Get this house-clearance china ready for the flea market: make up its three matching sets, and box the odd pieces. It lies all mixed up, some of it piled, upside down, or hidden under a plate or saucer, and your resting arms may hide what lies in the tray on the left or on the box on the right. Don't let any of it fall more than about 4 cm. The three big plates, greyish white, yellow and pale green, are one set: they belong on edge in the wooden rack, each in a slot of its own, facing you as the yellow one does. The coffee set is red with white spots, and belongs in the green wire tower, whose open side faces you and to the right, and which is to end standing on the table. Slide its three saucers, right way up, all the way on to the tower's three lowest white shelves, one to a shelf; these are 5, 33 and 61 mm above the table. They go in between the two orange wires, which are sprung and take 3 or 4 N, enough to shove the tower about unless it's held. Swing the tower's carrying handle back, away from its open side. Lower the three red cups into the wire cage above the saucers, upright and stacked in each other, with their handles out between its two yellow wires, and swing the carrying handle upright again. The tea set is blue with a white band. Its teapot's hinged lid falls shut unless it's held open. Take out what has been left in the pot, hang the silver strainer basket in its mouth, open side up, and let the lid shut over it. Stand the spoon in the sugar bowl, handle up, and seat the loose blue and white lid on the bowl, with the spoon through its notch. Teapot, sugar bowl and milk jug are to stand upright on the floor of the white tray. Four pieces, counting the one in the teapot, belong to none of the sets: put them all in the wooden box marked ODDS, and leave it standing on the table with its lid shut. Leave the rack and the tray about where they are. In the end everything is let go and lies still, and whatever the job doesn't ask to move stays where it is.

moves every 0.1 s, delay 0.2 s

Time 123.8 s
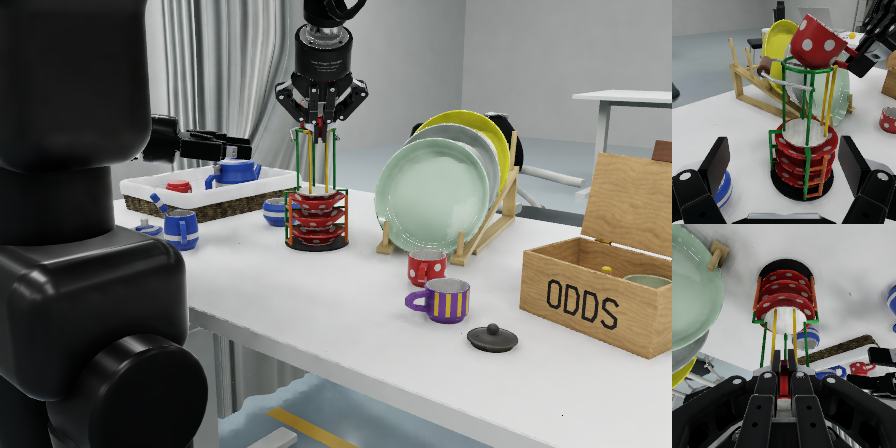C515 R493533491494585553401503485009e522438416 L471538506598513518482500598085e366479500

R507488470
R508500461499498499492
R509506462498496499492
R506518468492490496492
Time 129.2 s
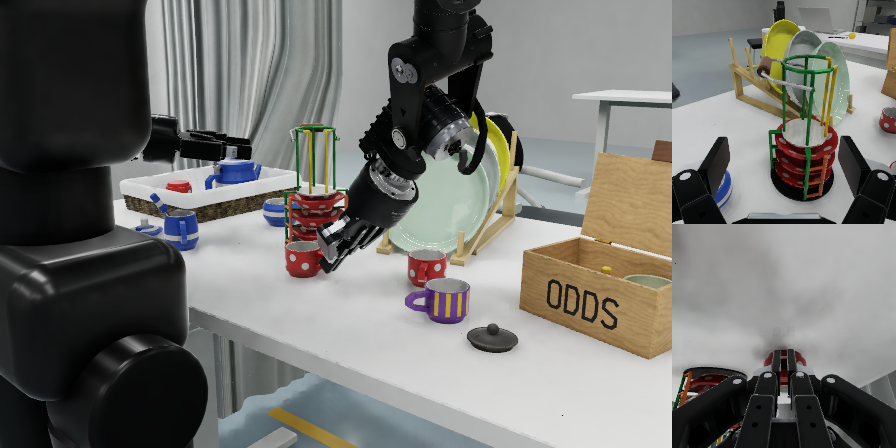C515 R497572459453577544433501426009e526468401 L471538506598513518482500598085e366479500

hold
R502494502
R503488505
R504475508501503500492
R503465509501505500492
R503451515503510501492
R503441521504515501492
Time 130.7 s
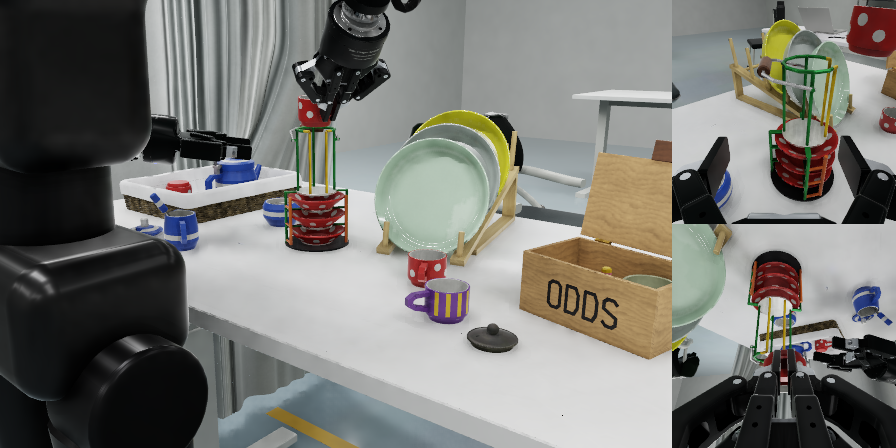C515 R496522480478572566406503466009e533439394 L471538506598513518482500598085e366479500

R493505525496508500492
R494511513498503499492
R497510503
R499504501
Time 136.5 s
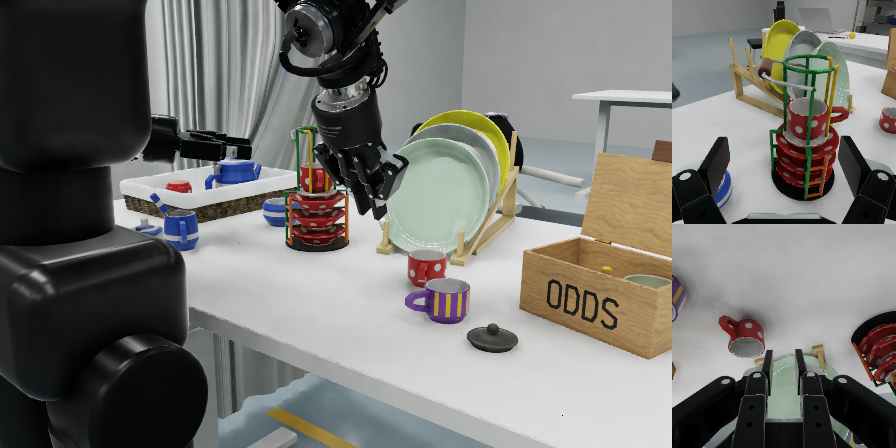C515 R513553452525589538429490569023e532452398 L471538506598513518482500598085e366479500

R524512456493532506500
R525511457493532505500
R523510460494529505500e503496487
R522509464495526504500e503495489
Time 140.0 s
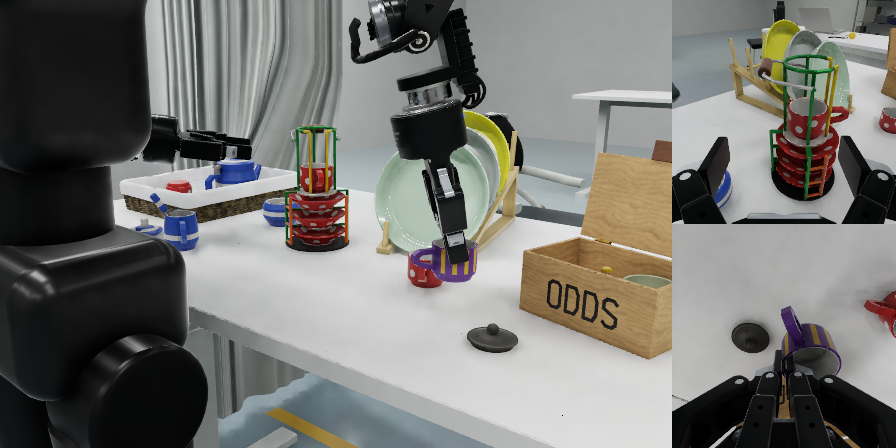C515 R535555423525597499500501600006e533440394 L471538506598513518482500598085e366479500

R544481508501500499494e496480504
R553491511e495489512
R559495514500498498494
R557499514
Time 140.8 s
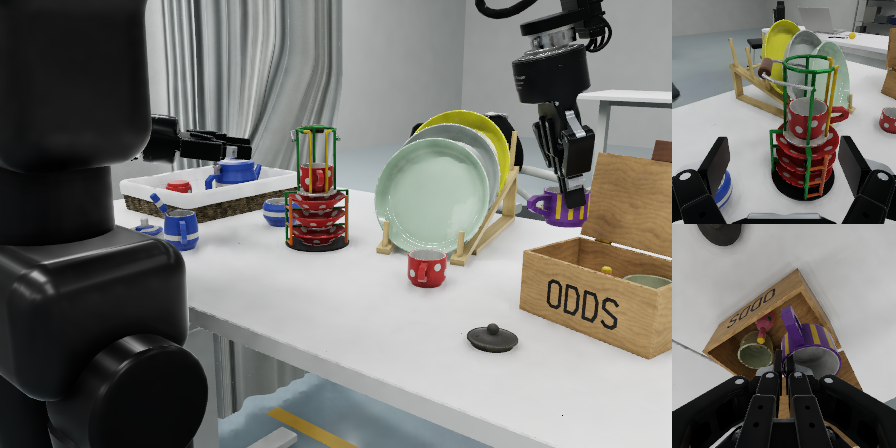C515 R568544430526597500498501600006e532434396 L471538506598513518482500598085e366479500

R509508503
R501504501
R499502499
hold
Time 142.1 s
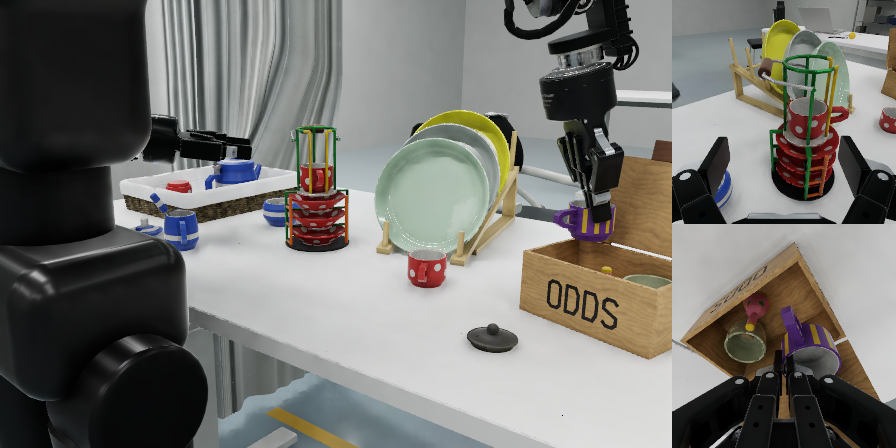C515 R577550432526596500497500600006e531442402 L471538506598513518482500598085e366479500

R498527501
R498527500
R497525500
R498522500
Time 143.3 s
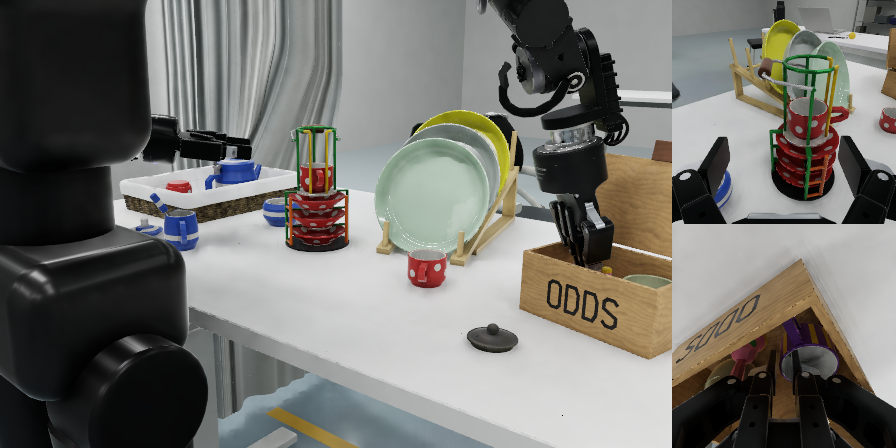C515 R576569432525597500497501600016e526462405 L471538506598513518482500598085e366479500

hold
hold
hold
hold
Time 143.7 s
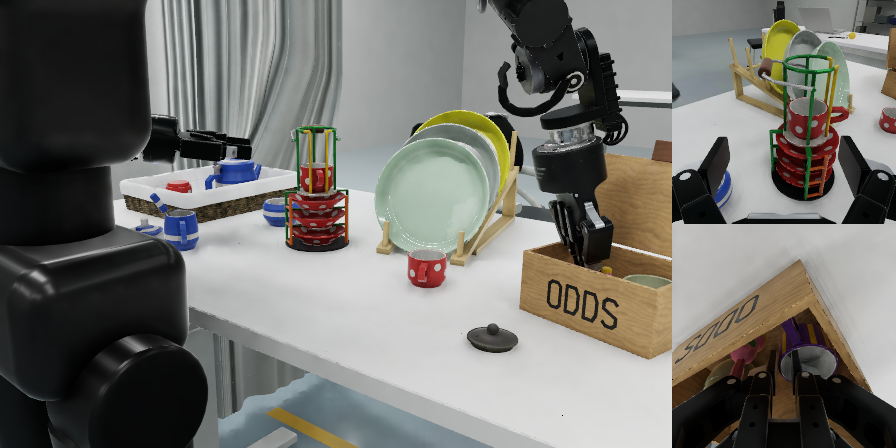C515 R576568432526597500497501600016e527461405 L471538506598513518482500598085e366479500

R499487502
R498473503
R493463501
R486461495
R469467482
R457472472500501500500
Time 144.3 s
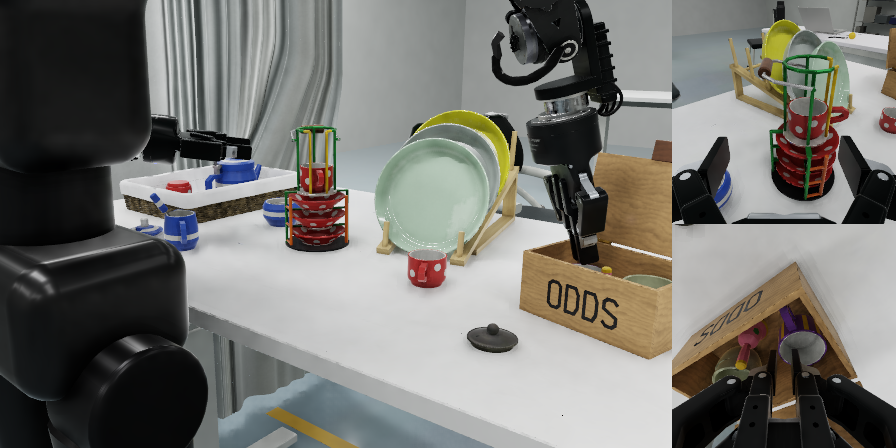C515 R573559432526597500497501600016e530449403 L471538506598513518482500598085e366479500

R449491466500501501522
R450505468501501500522
R453522468500501501514
R457531471
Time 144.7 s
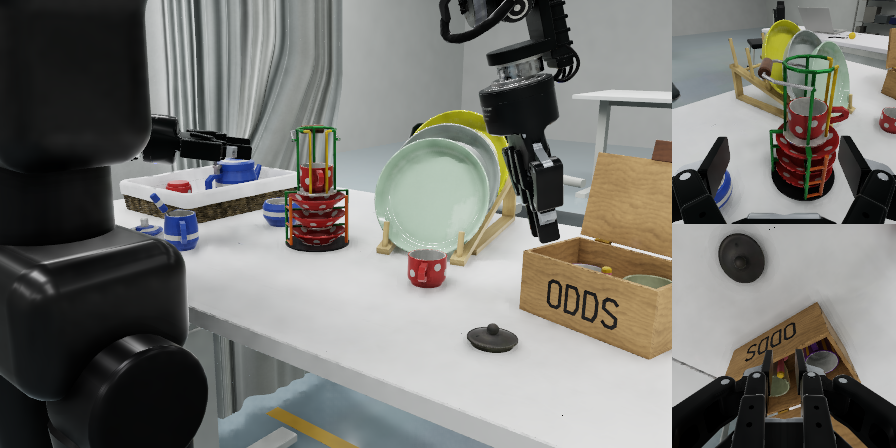C515 R556552421527596500498500600029e532434396 L471538506598513518482500598085e366479500

R468528476
R474520483
R488513493
R495511497
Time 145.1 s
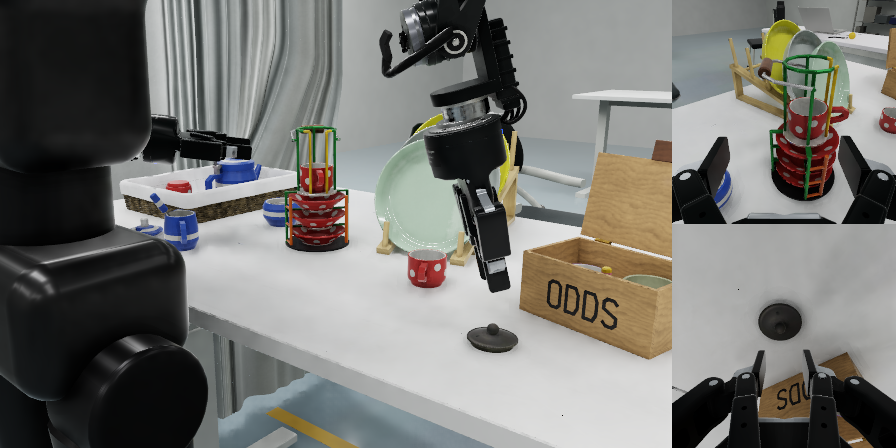C515 R542561411526596500499500600037e533439394 L471538506598513518482500598085e366479500

R500506500
R499503500
hold
hold
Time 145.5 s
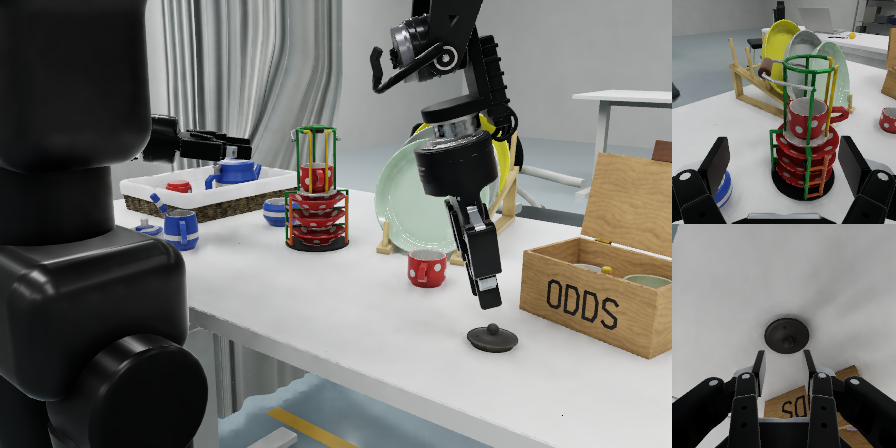C515 R540564410526597500499500600037e533443394 L471538506598513518482500598085e366479500

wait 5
R502508501
R504517501
R504521499
R504520499
R502512499499500500462
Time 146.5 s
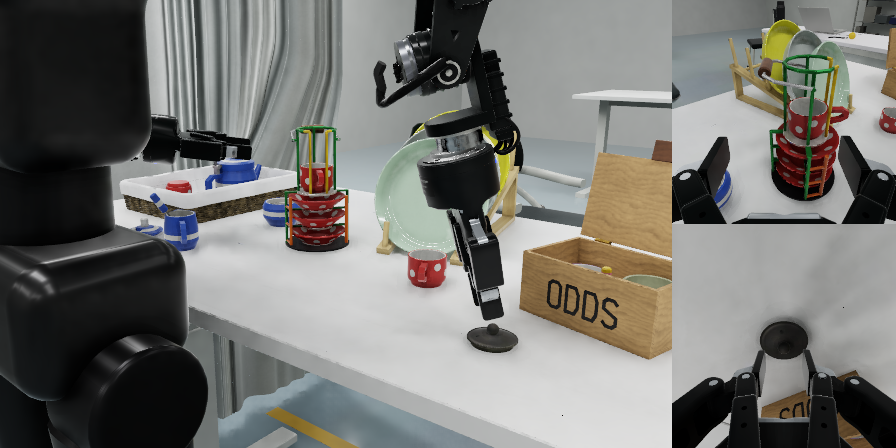C515 R541569410526597500498500600037e533446395 L471538506598513518482500598085e366479500

R500504499500500500462
R499500500500501500475
R500497499500501500488
R502498499500500500488
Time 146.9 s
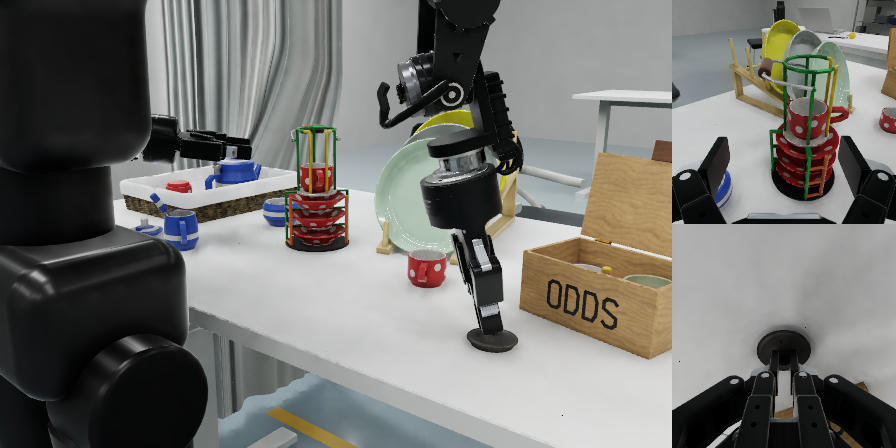C515 R542573410526597500498500600012e532450396 L471538506598513518482500598085e366479500

R502498499500500500488
R502499498
R502499498
R502499499
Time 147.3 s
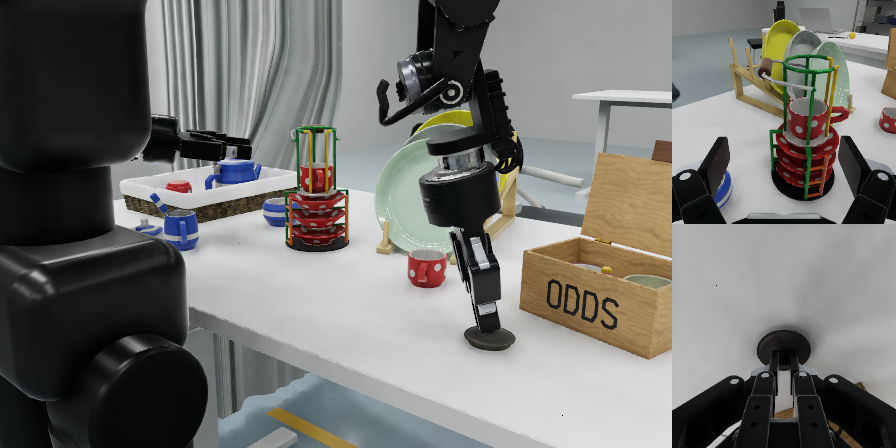C515 R541572411525597500499500600012e533449396 L471538506598513518482500598085e366479500

R502499499
R502499499
hold
hold
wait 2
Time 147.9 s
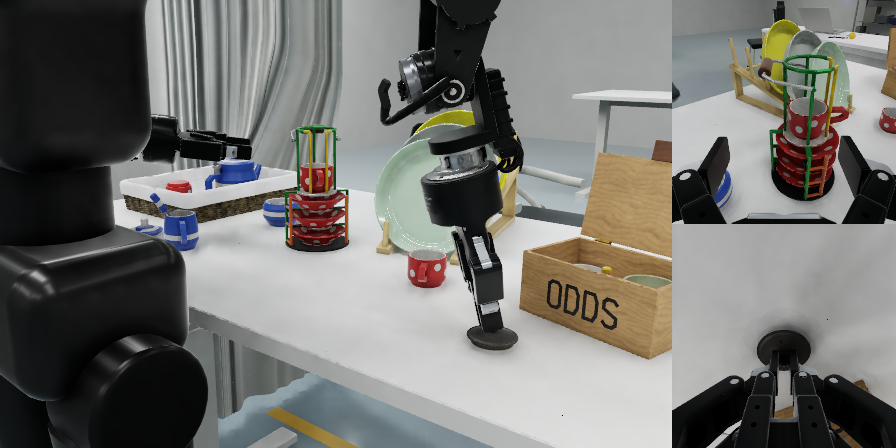C515 R542572410525597500499500600012e533449396 L471538506598513518482500598085e366479500

R502494501
R504488503
R506478506501496500490
R507471508502493500490
R517462515504486499490
R525457522506480499490
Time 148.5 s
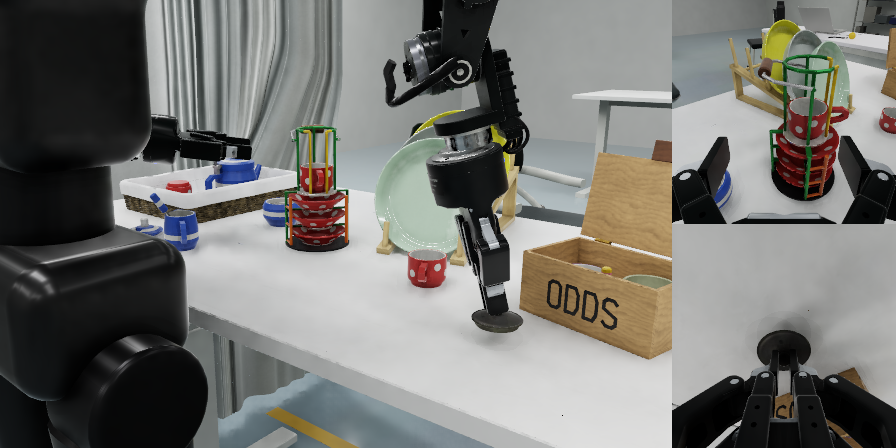C515 R544566411525597501495500600012e533443395 L471538506598513518482500598085e366479500

R533452528507476499490
R535451530507473499490
R542466533503473498490
R545483534497473497490
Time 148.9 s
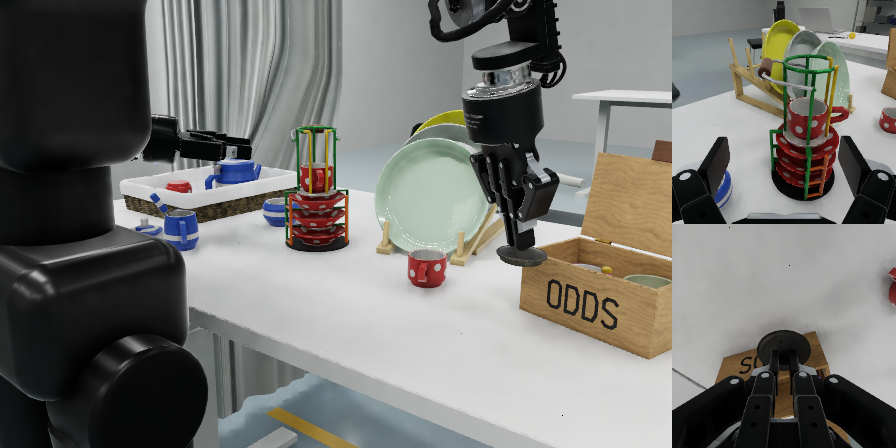C515 R550552418523597513469494595012e533430391 L471538506598513518482500598085e366479500

R541502531492476496490
R534514527490479496490e497535532
R521516521492484498490e497533524
R514512516495490499490
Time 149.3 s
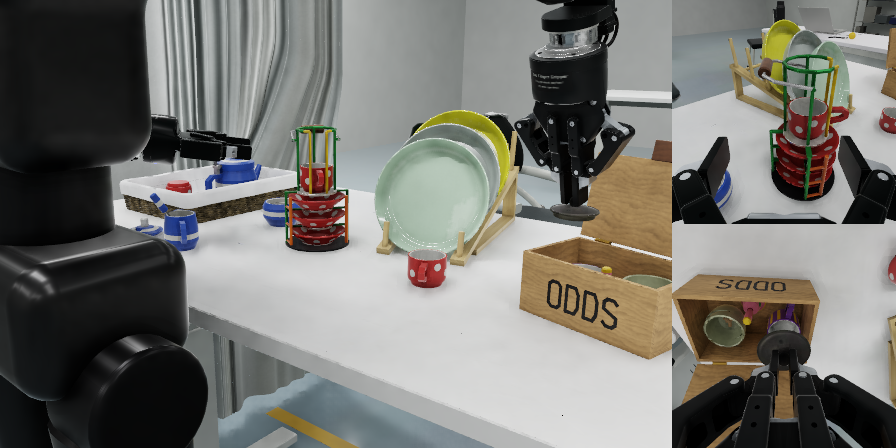C515 R569544431519596518433500575012e531430397 L471538506598513518482500598085e366479500

R506507508497495499490
R500504504
R498502500
R498502500
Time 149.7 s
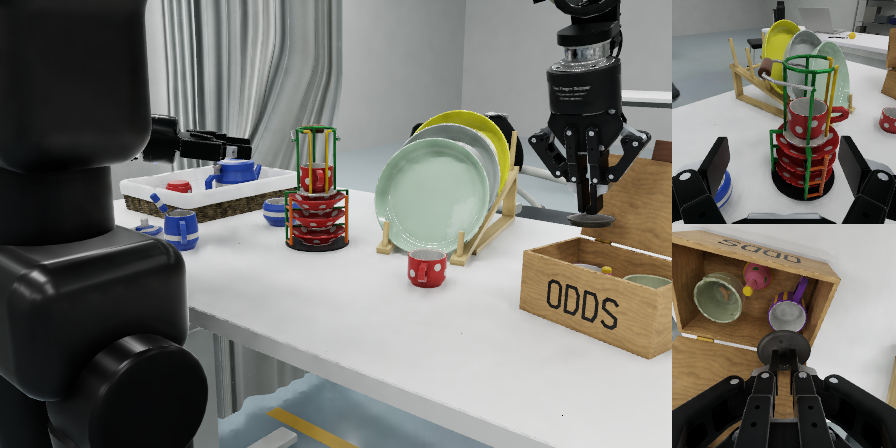C515 R575547437520597514425505566012e530439403 L471538506598513518482500598085e366479500

R498502500
R498502500
hold
hold
hold
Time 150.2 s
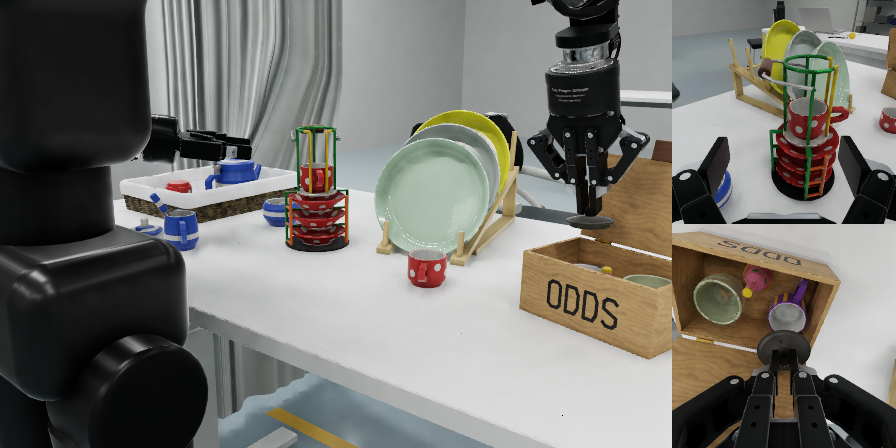C515 R575547436520597514425506566012e530440404 L471538506598513518482500598085e366479500

hold
R500510501
R500520502
R498524502
R498523501
R499519501
R498517500
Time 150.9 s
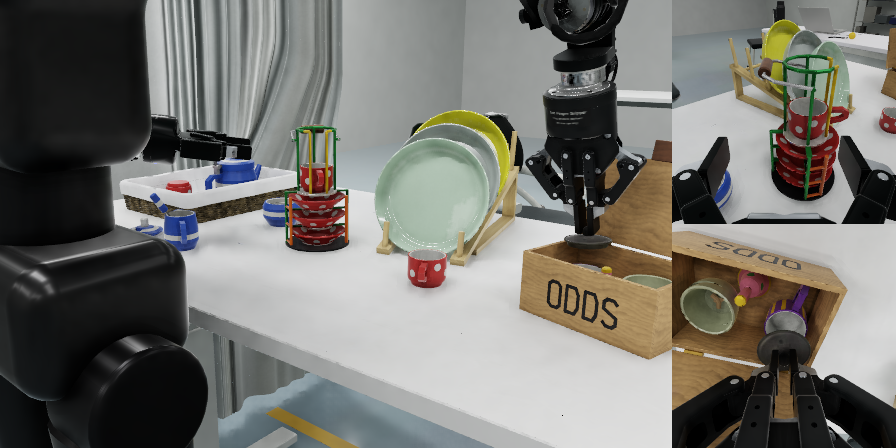C515 R575554437520597514425506565012e529446405 L471538506598513518482500598085e366479500

R498513500
R499511500
R500506501501500501514
R499503501500500501511
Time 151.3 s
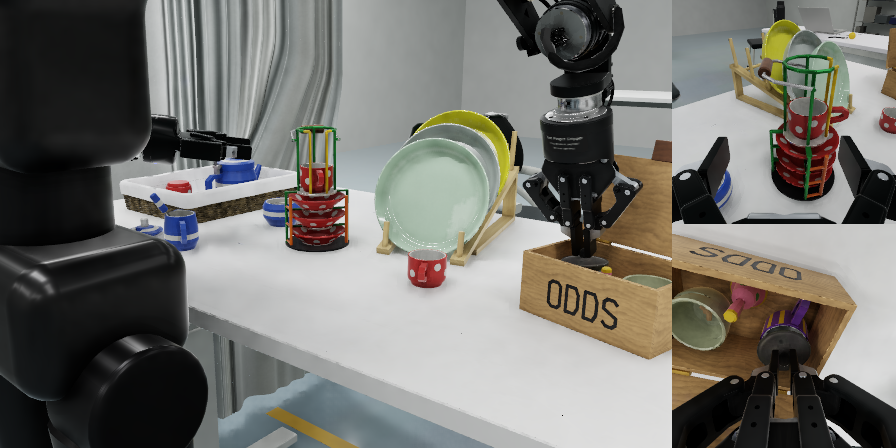C515 R575560437520597514424506565012e528452405 L471538506598513518482500598085e366479500

R500500500500500500509
hold
hold
R502499500
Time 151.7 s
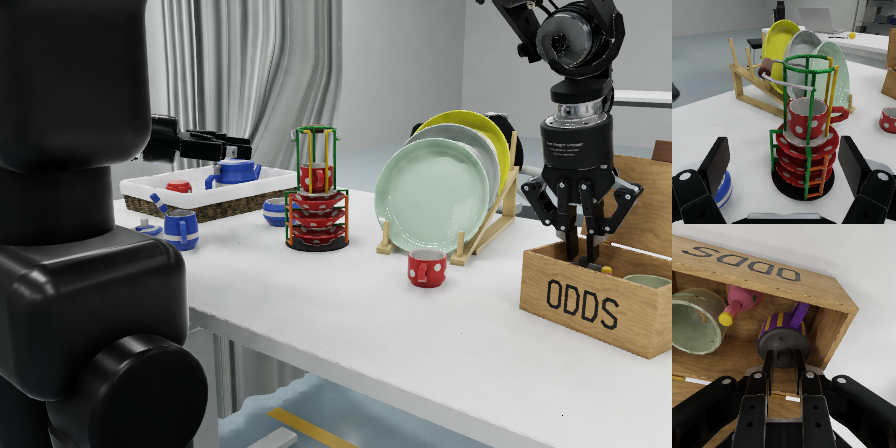C515 R574562437519597514424505565022e528454406 L471538506598513518482500598085e366479500

hold
hold
hold
hold
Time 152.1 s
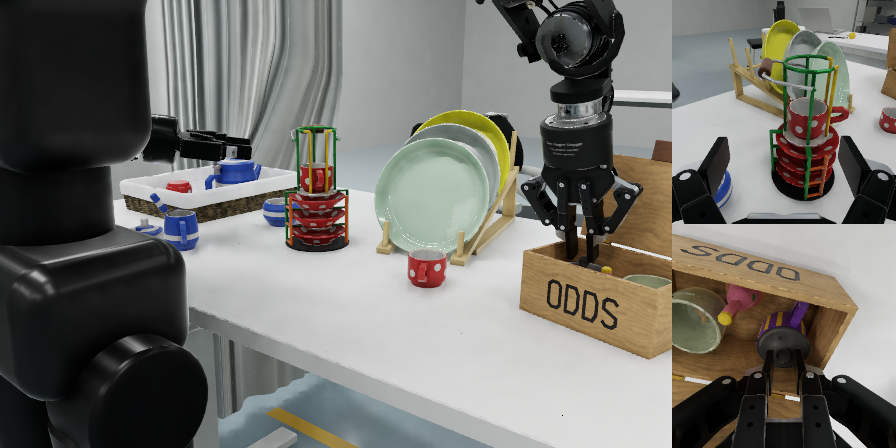C515 R574562437519597514424505565022e528453405 L471538506598513518482500598085e366479500

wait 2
R499486500
R499471500
R501460500503505500500
R501459498504509500500
R505461498509518502520
R510463501513526503520
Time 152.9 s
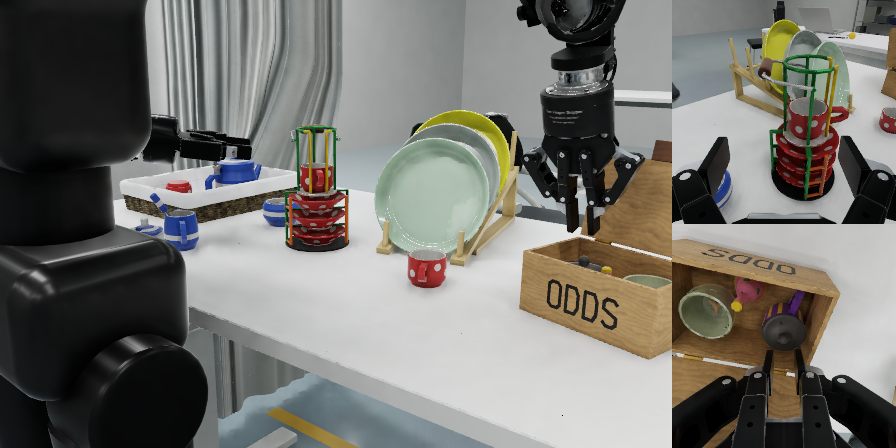C515 R573551436519597514427504568022e530443403 L471538506598513518482500598085e366479500

R514465498514530503513
R514465499514530503500
R514466499514531504500
R514467499515532504500
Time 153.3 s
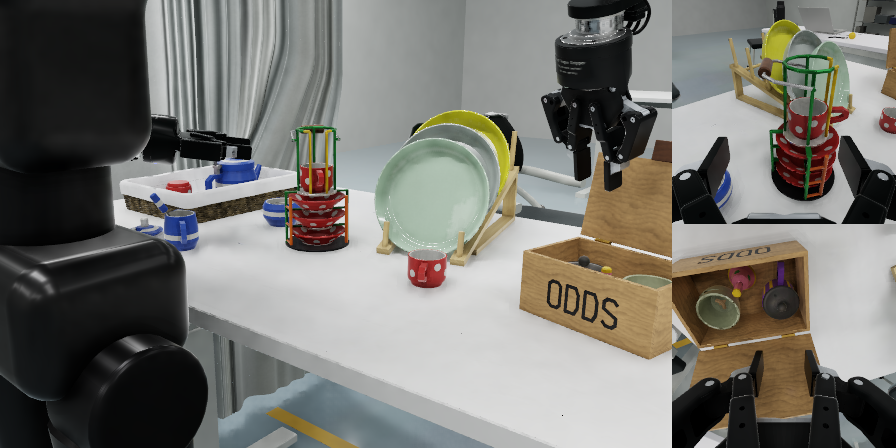C515 R577537436522595523457488590041e532431394 L471538506598513518482500598085e366479500

R513476498514530503500e501492472
R512484497513528503500
R510492496512527504500
R510496495511527504500
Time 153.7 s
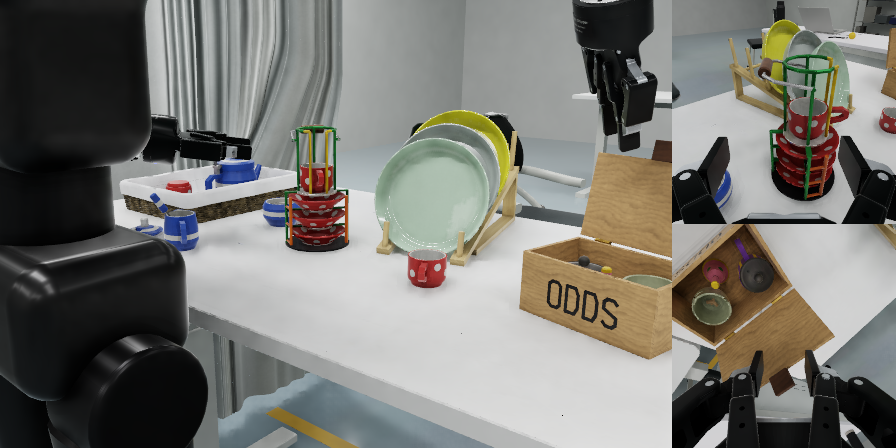C515 R583525437529591531500468595041e533426384 L471538506598513518482500598085e366479500

R510499497512528504500
R511501497513529504500
R511502497513529504500
R511502497512528504500
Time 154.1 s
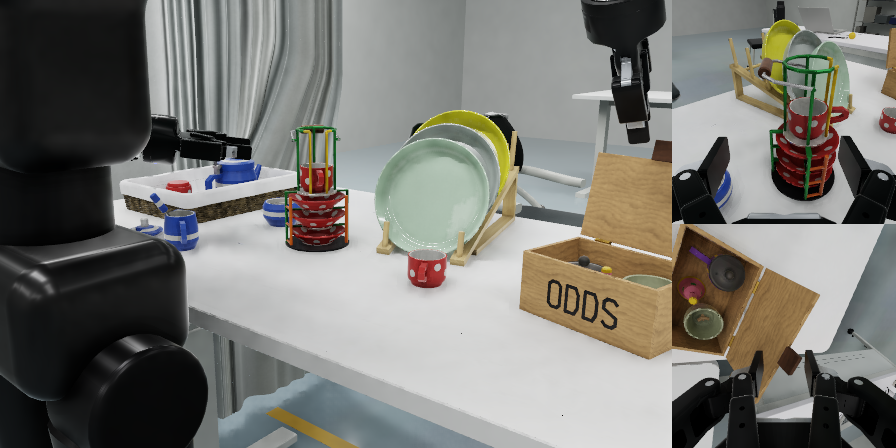C515 R587523436536587533534455582041e533427379 L471538506598513518482500598085e366479500

R508502497509521503500
R505502497507515502500
R502502498503508501500
hold
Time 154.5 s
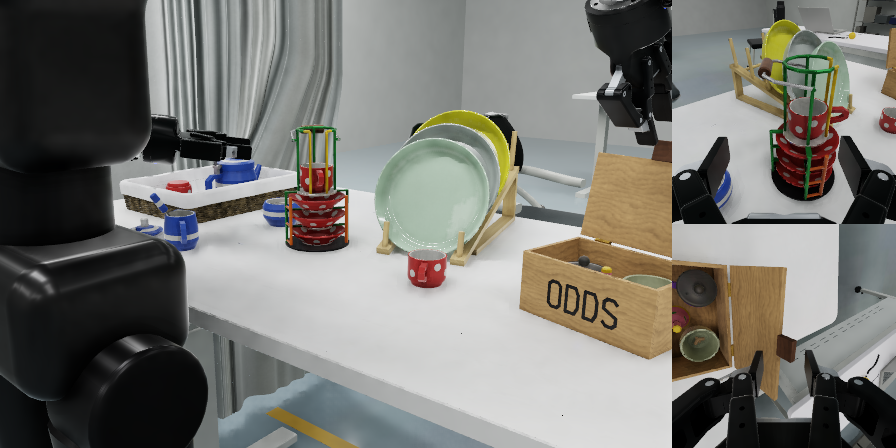C515 R592523435544583533563445555041e534429377 L471538506598513518482500598085e366479500

hold
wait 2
R505511505
R510521508500501500500
R511526509
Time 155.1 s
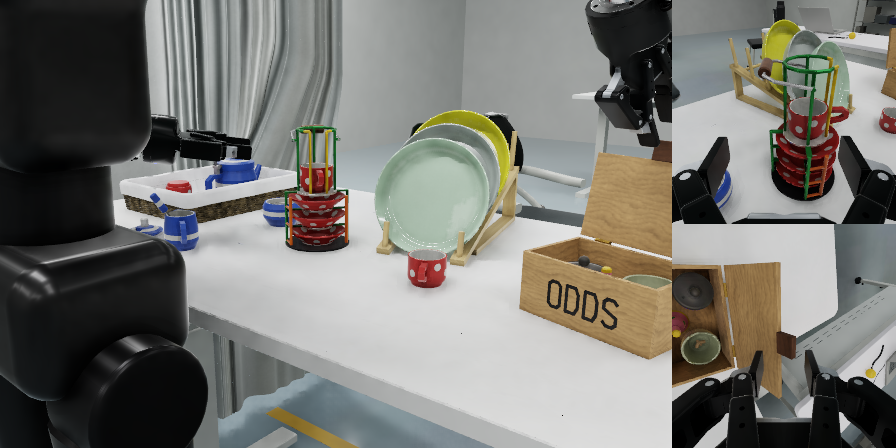C515 R594524435546583532567444549041e534431377 L471538506598513518482500598085e366479500

R510525509
R498510501501500499500
R486497493502500498500
R477494483504500495500
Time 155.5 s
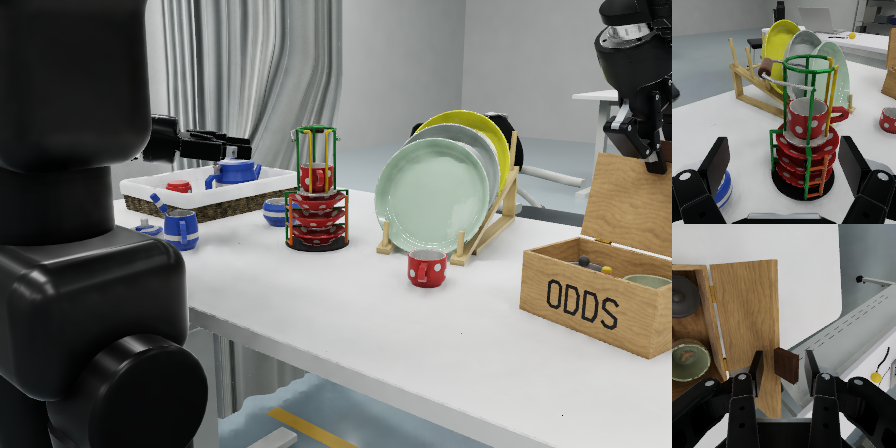C515 R597532438547583532567444548041e535437382 L471538506598513518482500598085e366479500

R472497476505500492500
R466507472505500491500
R466513472506501491500
R467520472506501492500
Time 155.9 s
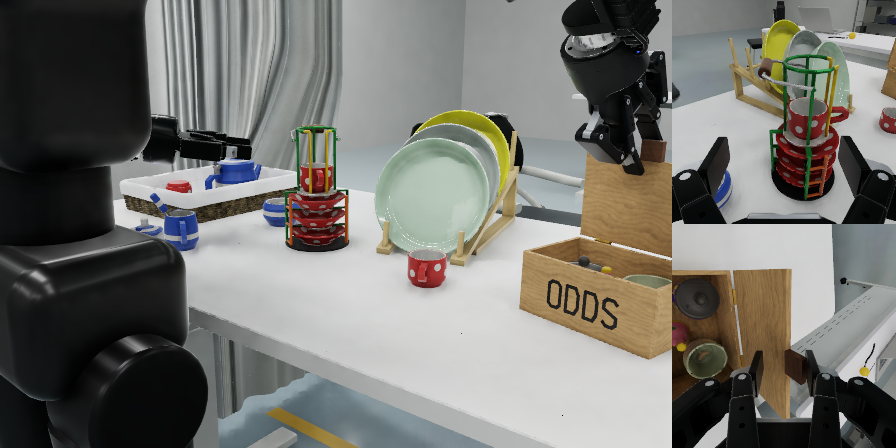C515 R590530434552577536562436545041e535434375 L471538506598513518482500598085e366479500

R468524474505501492500
R471529477505500492500e498537487
R471533481505499493500e489554468
R475539479504501493500
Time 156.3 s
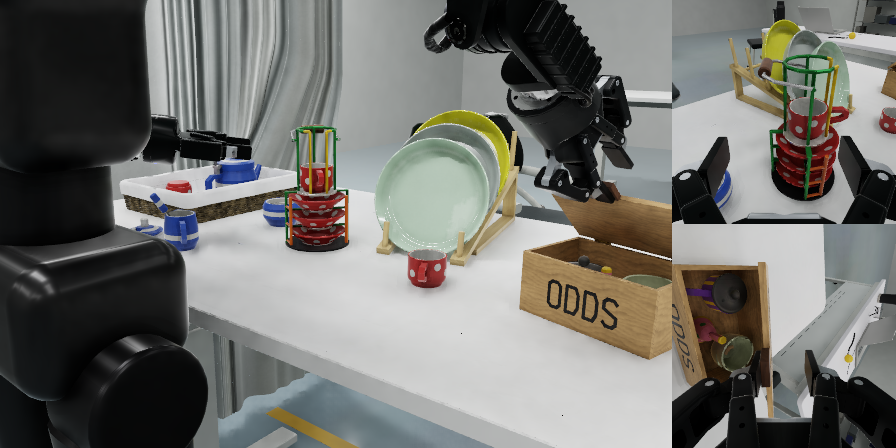C515 R578535424564564543552423537041e534440367 L471538506598513518482500598085e366479500

R479544474503503493500
R481545476502503496500e466558470
R483544478500502499500e471544483
R489534487
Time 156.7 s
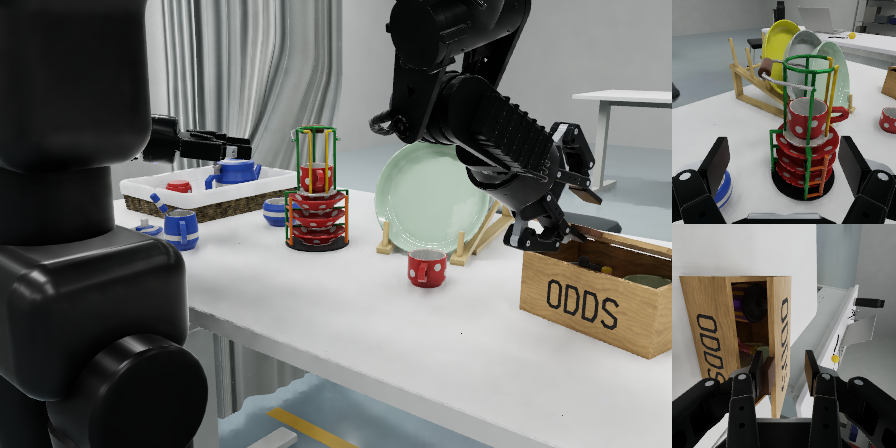C515 R569547421571550550540413530041e527463355 L471538506598513518482500598085e366479500

R493526494
R497513499
R498505500e494506497
Re496503496
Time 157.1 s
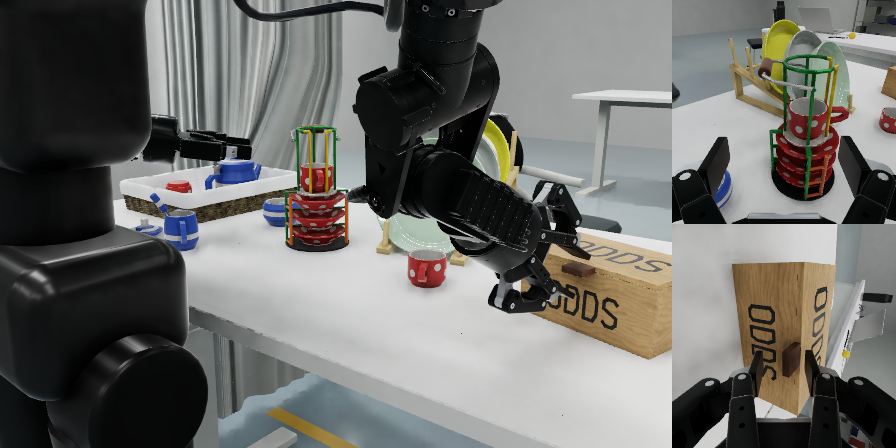C515 R566558416572550549540413530041e520475352 L471538506598513518482500598085e366479500

R499501498
hold
hold
hold
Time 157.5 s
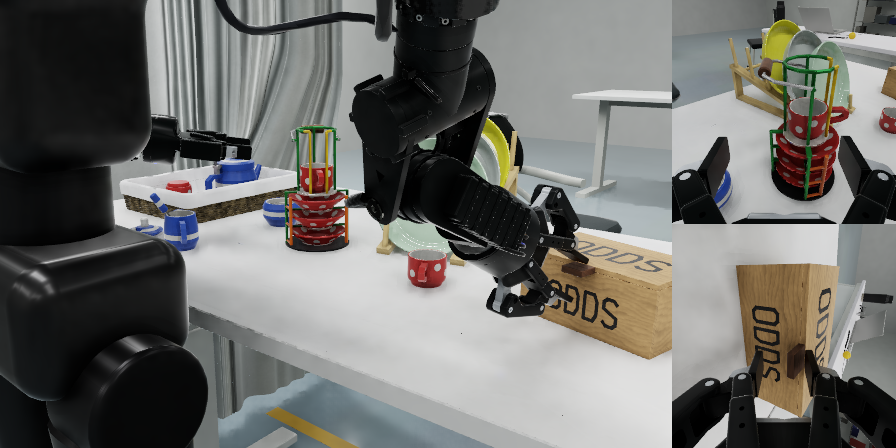C515 R566559416572550549540413530041e518476351 L471538506598513518482500598085e366479500

hold
R492492495
R484483488
R480482486501502503500
R478485487501503505500
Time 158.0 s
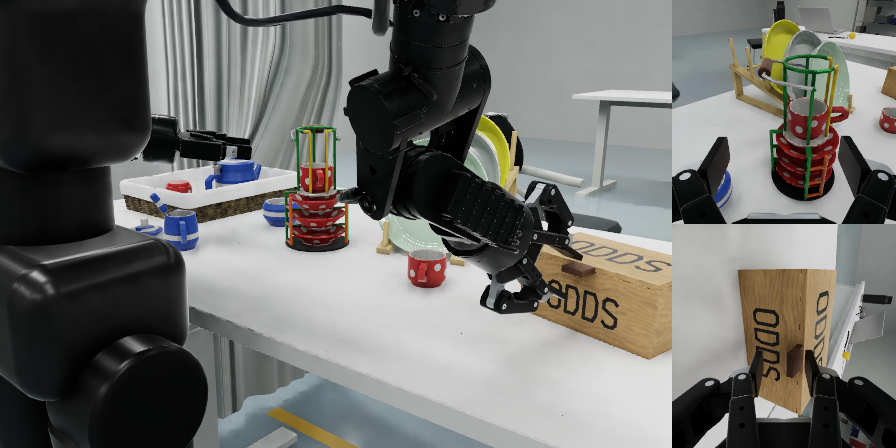C515 R563557416571550549540413530041e518475349 L471538506598513518482500598085e366479500

R478494503505505513490
R479503516508507520490
R477506528511508525493e492507496
R475507531512509527500e490511497
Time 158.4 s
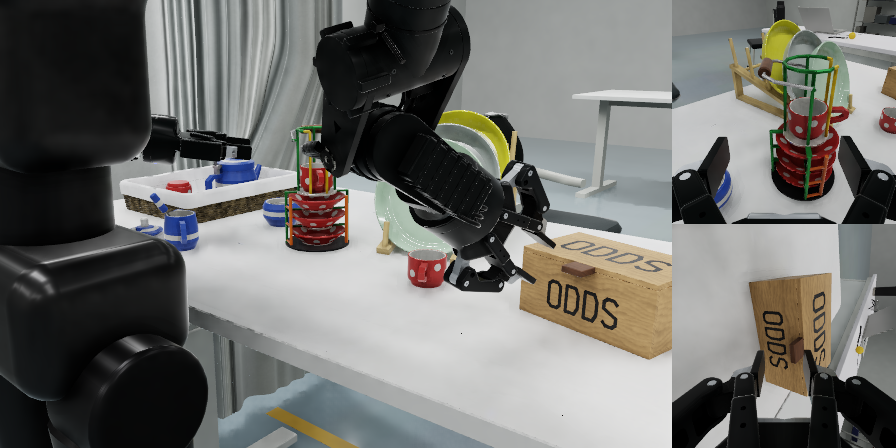C515 R554554414567557548554419523036e516471343 L471538506598513518482500598085e366479500

R470511528513511529500
R470510530513511529500
R471508531513510528500
R472507532513510528500
